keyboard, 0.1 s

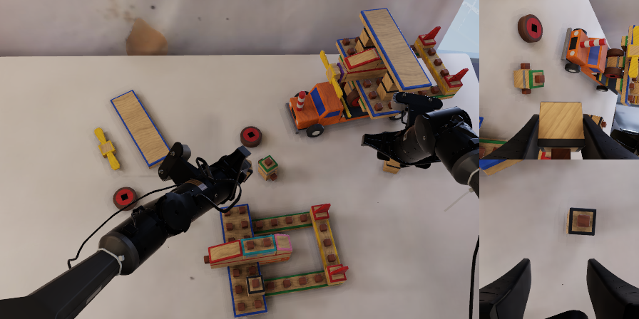R 313 716 403, 7 94 33, 97 1 -22, 45. L -4 669 343, 48 59 65, 53 -78 32, 31. Camera 845, 0 88 48, 100 0 0

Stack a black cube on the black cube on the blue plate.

R> d1 f6 w2 L> d4 f3 s20 k7 q3 l5 x31
